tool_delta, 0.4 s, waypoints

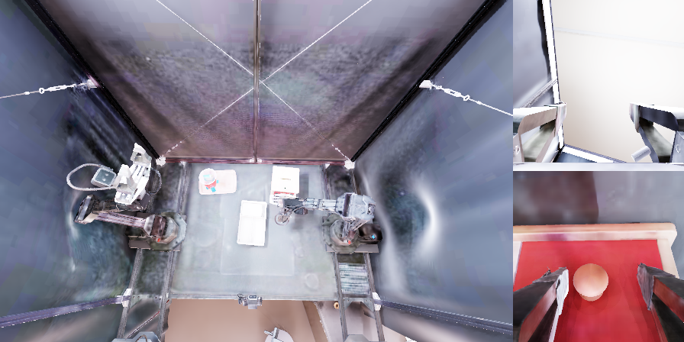R 160 1195 393, 4 91 41, -100 0 10, 45. L -311 504 267, 23 -94 24, -8 -27 -96, 64. Camera 1256, 1 91 42, 100 -1 0

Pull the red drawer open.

R500493505502501500492 L500500500500500500500
